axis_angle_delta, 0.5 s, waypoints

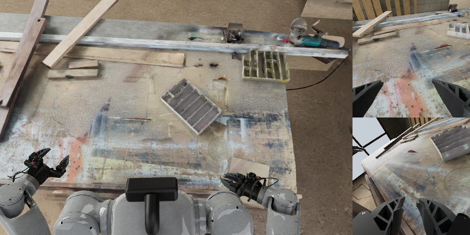R 162 -274 104, 48 78 -40, 63 -63 -47, 24. L 258 412 177, 77 -28 -57, -36 -93 -3, 79. Camera -27 -46 1275, 37 -2 -93, -2 -100 2

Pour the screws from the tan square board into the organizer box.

right position: -1.2 -1.8 -0.3; rotation: 0.70 0.10 -0.71 44.1; gripper: 2.4
